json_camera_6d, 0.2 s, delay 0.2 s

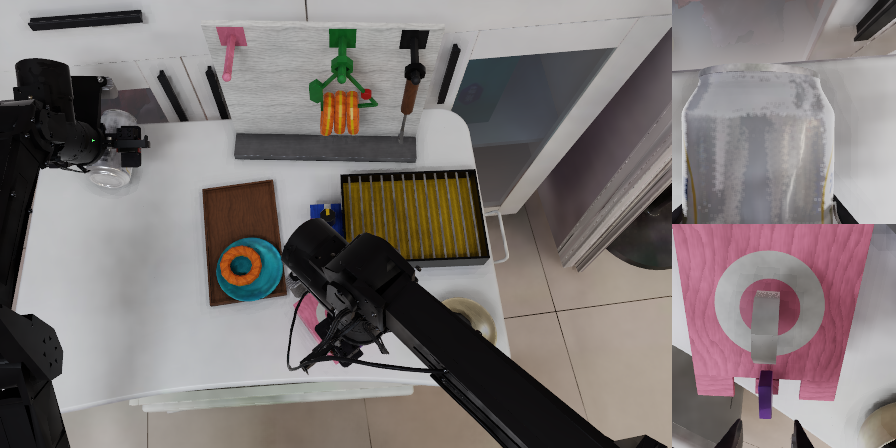R 31 145 673, 3 42 91, 79 -57 23, 25. L -357 -114 825, 0 -3 100, 100 -1 0, 66. Camera 761, 0 -38 -93
{"right": {"position": [0.031, 0.145, 0.673], "rotation": [-0.613, -0.711, 0.346, 0.790, -0.568, 0.232], "gripper": 0.025}, "left": {"position": [-0.357, -0.114, 0.825], "rotation": [-0.010, -0.999, -0.032, 1.000, -0.010, -0.001], "gripper": 0.066}}

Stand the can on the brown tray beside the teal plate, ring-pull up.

{"right": {"position": [0.031, 0.145, 0.673], "rotation": [-0.612, -0.711, 0.347, 0.790, -0.567, 0.232], "gripper": 0.026}, "left": {"position": [-0.350, -0.069, 0.781], "rotation": [-0.030, -0.998, -0.050, 0.999, -0.031, 0.015], "gripper": 0.025}}
